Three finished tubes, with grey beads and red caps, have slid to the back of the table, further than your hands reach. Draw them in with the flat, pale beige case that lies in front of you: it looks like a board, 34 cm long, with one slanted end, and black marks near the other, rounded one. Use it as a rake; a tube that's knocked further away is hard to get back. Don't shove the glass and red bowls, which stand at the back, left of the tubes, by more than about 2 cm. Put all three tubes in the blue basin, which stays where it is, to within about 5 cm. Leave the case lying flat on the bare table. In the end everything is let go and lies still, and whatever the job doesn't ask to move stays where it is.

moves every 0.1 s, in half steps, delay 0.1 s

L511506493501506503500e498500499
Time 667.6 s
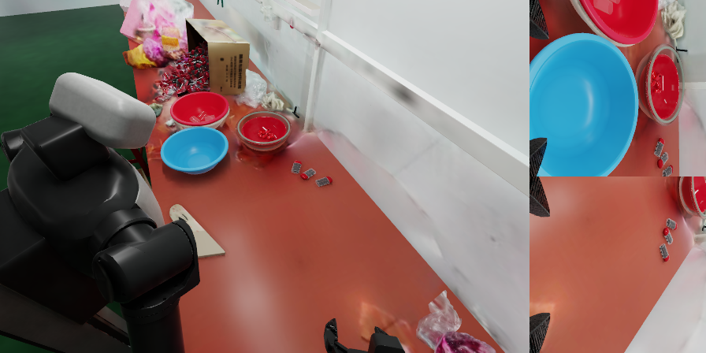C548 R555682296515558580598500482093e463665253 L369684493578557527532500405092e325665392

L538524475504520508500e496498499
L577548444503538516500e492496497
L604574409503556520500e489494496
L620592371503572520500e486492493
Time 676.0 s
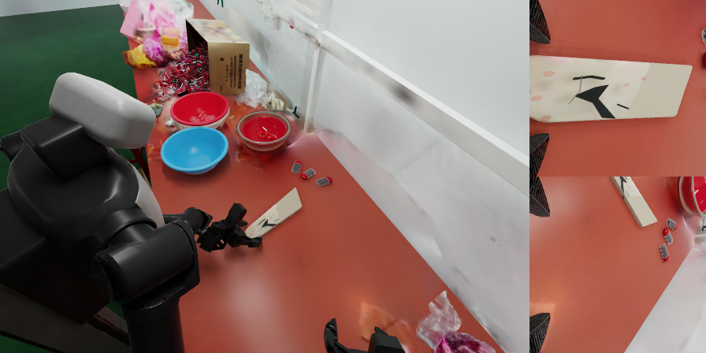C548 R555682296515558580598500482093e463665253 L491740392555567550567501425086e371679369

L481436542501516496500e457498591
L470432574505528493500
L457432593507530492500
L457430593507530492500
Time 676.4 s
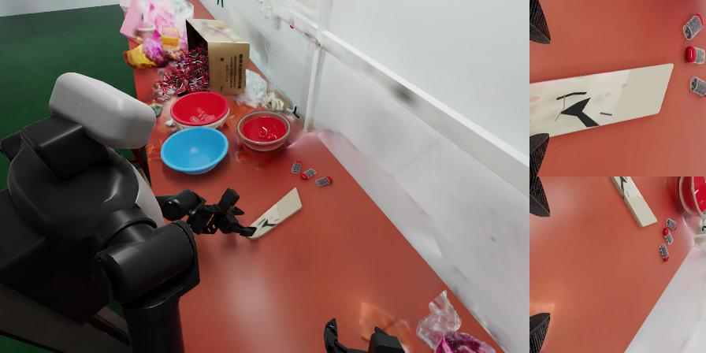C548 R555682296515558580598500482093e463665253 L486729400563566541555499417086e362678384

L455432590506530494500
L457432593505528491500
L455432592505528491500
L452434593506528494500
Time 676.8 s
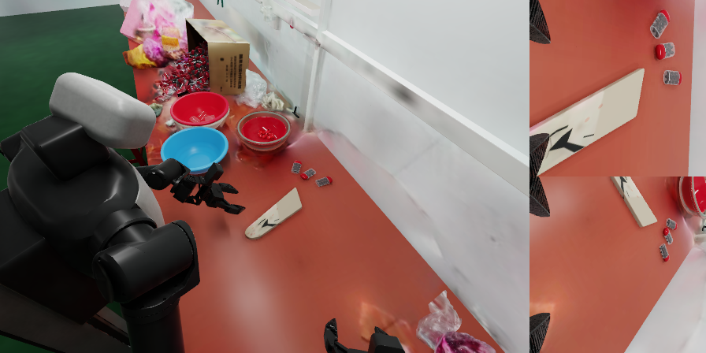C548 R555682296515558580598500482093e463665253 L477716415575561526535497406086e347668404

L455432592506530494505
L455434592506530494505
L461446582508522494505
L468458567506516496500
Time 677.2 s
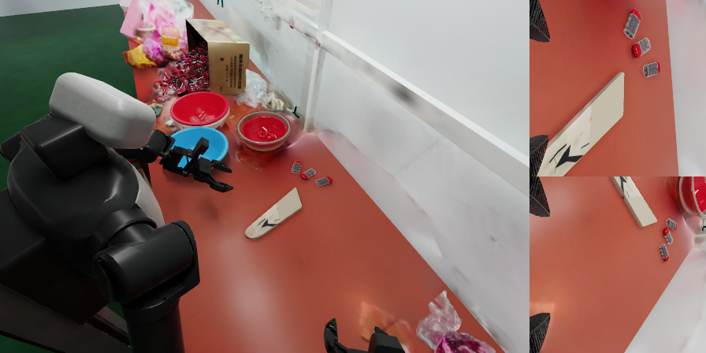C548 R555682296515558580598500482093e463665253 L469704431582557510513499401089e334653418

L482480534503510499500
L493492521
Le500508494
Le500508494
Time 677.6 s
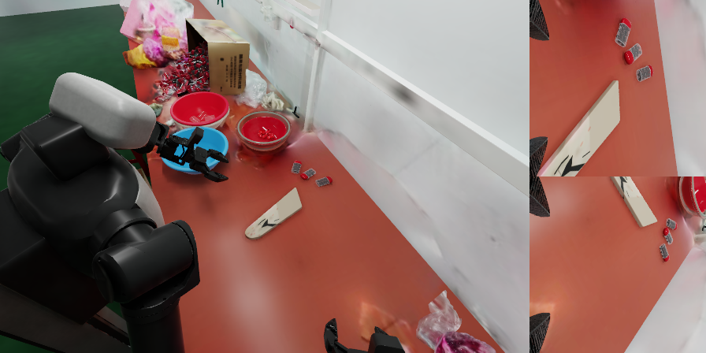C548 R555682296515558580598500482093e463665253 L465700438583556507508501400091e330646422

L501498496
hold
hold
hold
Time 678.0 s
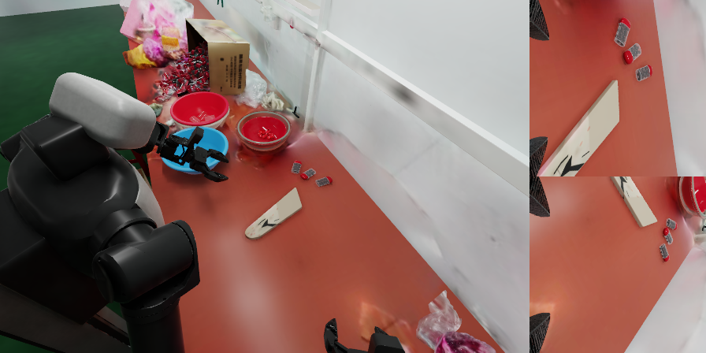C548 R555682296515558580598500482093e463665253 L466700438583556506507500400091e330647421

hold
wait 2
R501502503e500500500
R505506510e499502502
R510512520503502499500e499502504
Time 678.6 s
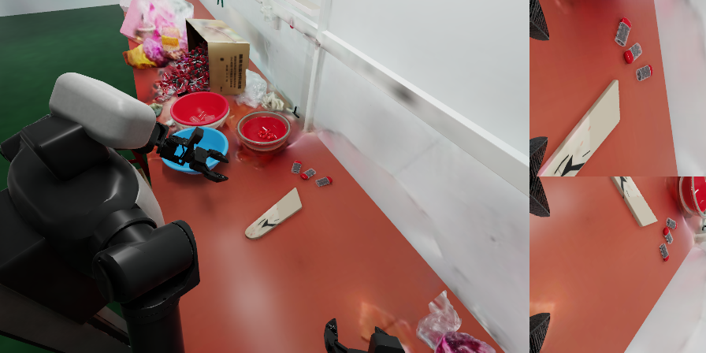C548 R555683296515558580598500482093e463665253 L465700438583556506507500400091e330647421

R514516533503504499500e496504505
R514522543503504499500e495506509
R515528554505504498500e494508511
R516532563505506498500e493508513
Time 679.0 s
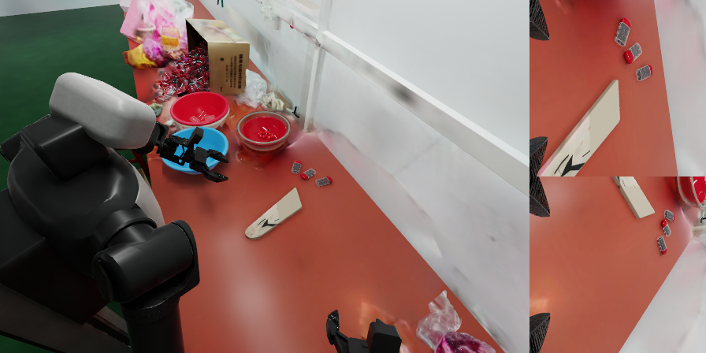C548 R558686301518557580598499479093e463666254 L465700438583556506507500400091e330647421

R515538571504508499500e493510513
R512540581506508500500e493510514
R509544588507508498500e492512516
R505546593506510500500e491512518
